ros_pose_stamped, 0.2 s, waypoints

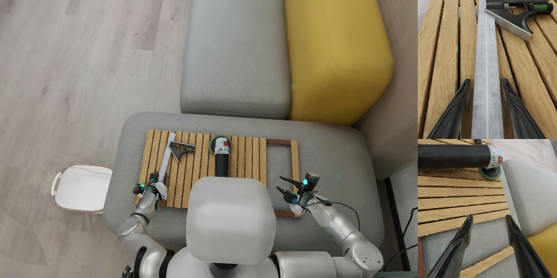R 273 -209 208, 60 64 -49, 76 -25 60, 34. L 344 231 27, 90 -15 -41, -16 -99 0, 35. Camera -22 45 1125, 44 0 -90, 4 -100 2
right_pose: {position: {x: 0.2732, y: -0.2091, z: 0.2078}, orientation: {x: -0.608, y: -0.611, z: -0.506, w: 0.016}}
right_gripper: {position: 0.0345}
left_pose: {position: {x: 0.3439, y: 0.2307, z: 0.0265}, orientation: {x: 0.836, y: -0.070, z: 0.542, w: 0.043}}
left_gripper: {position: 0.0352}

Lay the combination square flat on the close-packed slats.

right_pose: {position: {x: 0.2731, y: -0.2093, z: 0.2076}, orientation: {x: -0.608, y: -0.611, z: -0.506, w: 0.016}}
right_gripper: {position: 0.0342}
left_pose: {position: {x: 0.3398, y: 0.2318, z: 0.0603}, orientation: {x: 0.837, y: -0.069, z: 0.541, w: 0.041}}
left_gripper: {position: 0.0371}
